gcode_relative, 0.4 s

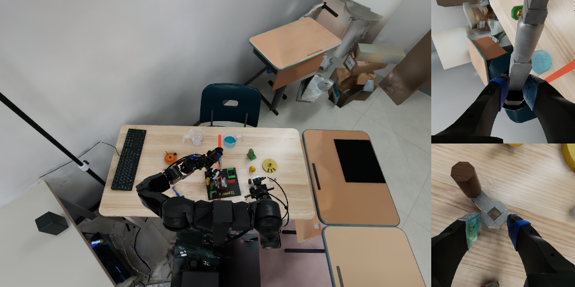R 268 -210 26, 67 9 -74, 29 -95 14, 26. L 347 8 230, 50 -72 -48, -22 43 -88, 14. Camera -172 31 1268, 50 0 -87, 3 -100 2

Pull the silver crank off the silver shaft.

T1 G91 G1 X0.4 Y-0.1 Z-9.7 A0.0 B0.0 C0.0 S0.0
T2 G91 G1 X0.0 Y0.0 Z0.0 A0.0 B0.0 C0.0 S0.0
